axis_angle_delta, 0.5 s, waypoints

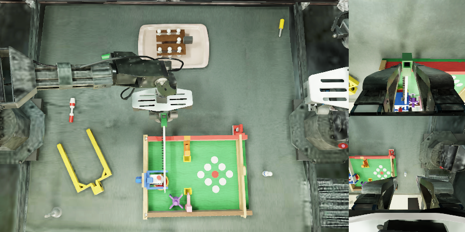R 0 -297 337, -1 0 -100, 0 -100 0, 35. L 22 12 76, -27 -3 -96, 4 -100 2, 16. Camera -116 -4 858, 18 -2 -98, 0 -100 2

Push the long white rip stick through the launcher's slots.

right position: 0.0 0.0 0.0; rotation: -0.85 0.12 -0.52 0.1; gripper: 3.6
left position: -0.6 -0.1 0.0; rotation: -0.05 0.59 -0.81 0.1; gripper: 0.0
